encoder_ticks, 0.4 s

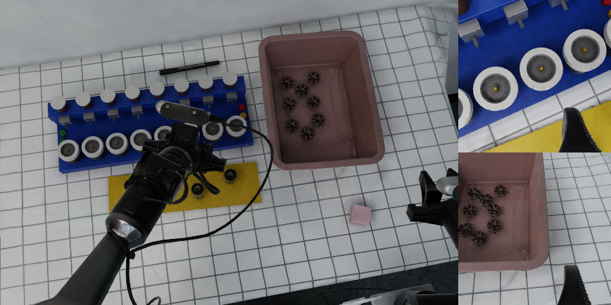R joints -10 32 -32 3 39 -4, 209 -330 234, 82 -12 -56, -13 -99 1, 37. L joints -36 101 -75 7 38 -14, 373 48 145, 45 -25 -86, -47 -88 1, 34. Camera 99 40 953, 29 -6 -95, -21 -98 0
1934,2413,1684,2084,2488,2007,37,1639,3194,1192,2122,2479,1891,34

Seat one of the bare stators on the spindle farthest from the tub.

1934,2413,1684,2084,2488,2007,38,1806,3093,1350,2101,2489,1930,34
